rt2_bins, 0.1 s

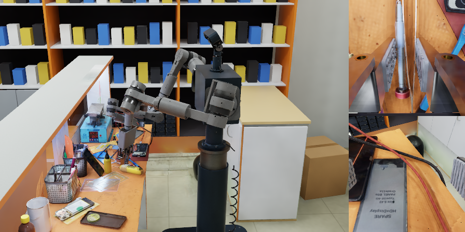R 373 -444 85, -43 -76 -48, -87 49 -1, 81. L 446 -75 22, 13 -10 -99, -59 -81 0, 19. Base. Camera 375 1737 929, -10 -93 -34, -99 10 0

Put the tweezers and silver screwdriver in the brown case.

0 128 128 128 128 128 128 0 122 132 137 128 128 128 210 128 128 128
